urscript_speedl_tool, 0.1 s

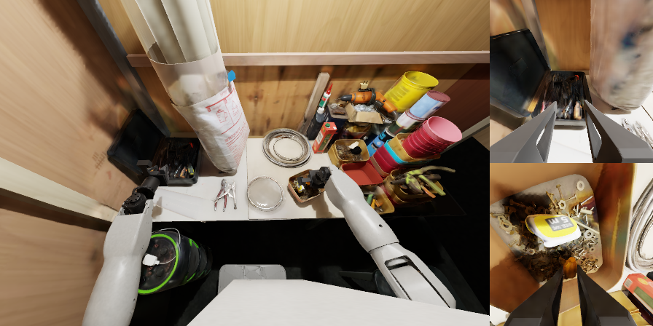R 386 818 417, -1 97 25, -11 -25 96, 22. L -384 604 386, -3 31 95, 100 0 3, 44. Base. Head 0 56. Camera 872, 0 83 56, 100 0 0

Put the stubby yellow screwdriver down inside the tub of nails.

speedl(in_tool([0.001, 0.012, -0.005, 0.00, 0.00, 0.00]), a=5) # right
rq_move(255) # right
speedl(in_tool([0.000, 0.000, 0.000, 0.00, 0.00, 0.00]), a=5) # left
rq_move(129) # left
set_base([0.000, 0.000, 0.00])
set_head([0.00, 0.00])
